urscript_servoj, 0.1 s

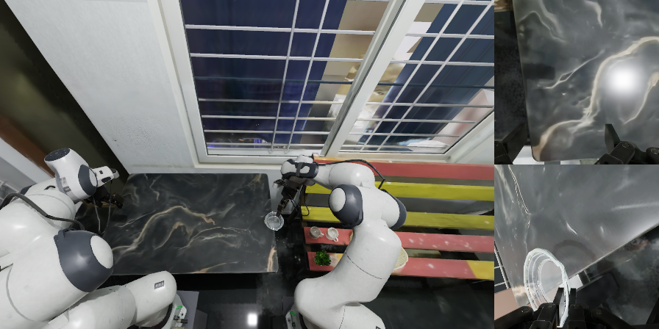R joints -24 37 28 -109 4 108 -57, 456 -205 51, -56 32 -77, 64 -42 -64, 10. L joints 26 -14 12 -139 4 125 34, 357 587 246, 0 -1 -100, 1 -100 1, 87. Camera -47 -20 1081, 64 0 -77, 4 -100 3
servoj([-0.4253, 0.6488, 0.4904, -1.9103, 0.0661, 1.8907, -0.9865]) # right
rq_move(226) # right
servoj([0.4504, -0.2479, 0.2119, -2.4295, 0.0726, 2.1739, 0.6005]) # left
rq_move(1) # left

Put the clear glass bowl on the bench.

servoj([-0.4416, 0.6615, 0.4692, -1.8629, -0.0155, 1.8125, -1.0957]) # right
rq_move(255) # right
rq_move(0) # left
